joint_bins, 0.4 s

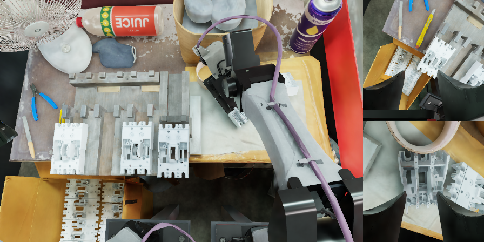R joints 10 101 69 -37 -2 -28, 366 -86 64, 35 10 -93, 59 -79 14, 51. L joints 54 90 99 -71 12 20, 218 398 257, 44 25 -86, 51 -86 1, 56. Camera 144 8 706, 23 7 -97, 1 -100 -7

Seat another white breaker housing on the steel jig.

128 133 130 131 128 128 145 128 128 128 128 128 128 164
